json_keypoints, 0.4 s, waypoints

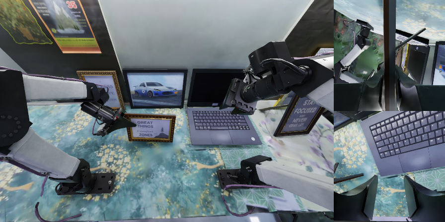R 217 -245 204, 51 7 -85, -31 -92 -26, 47. L 209 147 115, -21 -74 -63, 95 -2 -30, 14. Camera -72 11 555, 63 -3 -78, -3 -100 1
{"right": {"points": [155.4, -253.4, 306.9, 227.3, -214.0, 213.1, 206.7, -275.7, 195.5]}, "left": {"points": [234.3, 236.0, 191.4, 225.2, 146.5, 110.2, 192.4, 147.1, 120.4]}}

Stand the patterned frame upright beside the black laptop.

{"right": {"points": [153.3, -254.0, 301.7, 221.1, -215.2, 204.5, 200.3, -277.8, 188.7]}, "left": {"points": [231.6, 237.0, 183.7, 211.5, 141.2, 113.6, 193.0, 141.5, 121.3]}}
